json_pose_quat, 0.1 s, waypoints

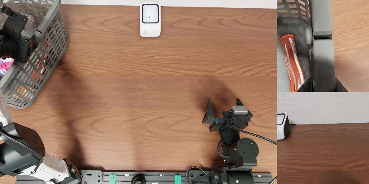R 244 -248 183, 100 2 -9, 2 -100 2, 94. L 401 364 267, 56 -26 -79, -42 -91 0, 19. Camera 17 41 898, 34 -1 -94, 1 -100 2
{"right": {"position": [0.244, -0.248, 0.183], "rotation": [0.002, -0.738, -0.014, -0.675], "gripper": 0.094}, "left": {"position": [0.401, 0.364, 0.267], "rotation": [0.072, 0.923, -0.204, 0.320], "gripper": 0.019}}

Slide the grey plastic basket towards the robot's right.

{"left": {"position": [0.395, 0.340, 0.278], "rotation": [0.075, 0.929, -0.193, 0.307], "gripper": 0.000}}
